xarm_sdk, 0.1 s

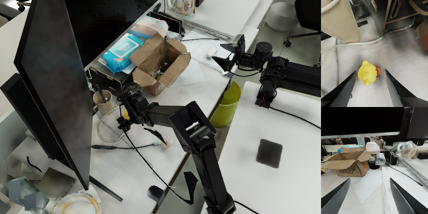R 250 -307 153, 100 -4 -9, -5 -100 -4, 87. L 470 91 22, 56 -25 -79, -40 -92 0, 65. Camera 61 622 990, 27 -53 -81, -89 -46 0
right.set_servo_cartesian([249.9, -307.1, 153.3, -154.2, -84.4, -28.3])
right.set_gripper_position(850)
left.set_servo_cartesian([469.7, 91.2, 21.7, 179.9, -38.0, -23.4])
left.set_gripper_position(639)

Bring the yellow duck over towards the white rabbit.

right.set_servo_cartesian([249.9, -307.1, 153.5, -154.0, -84.5, -28.5])
left.set_servo_cartesian([475.6, 88.4, 22.3, 179.6, -38.7, -22.7])
left.set_gripper_position(229)
